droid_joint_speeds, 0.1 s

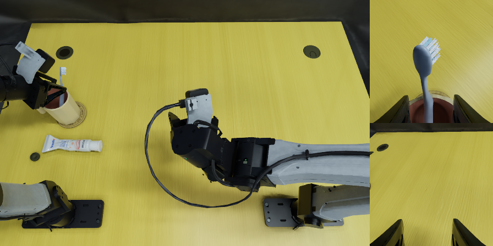R joints 76 77 44 -4 44 39, 201 7 176, 81 39 -43, 35 -92 -19, 44. L joints 25 79 54 -43 40 57, 312 338 134, 53 -46 -71, -64 -77 1, 39. Camera -80 0 720, 43 -1 -90, -1 -100 0

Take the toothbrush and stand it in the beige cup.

[0.00, 0.00, 0.00, 0.00, 0.00, 0.00, 0.55, 0.06, -0.03, 0.08, -0.12, 0.03, 0.07, 0.59]
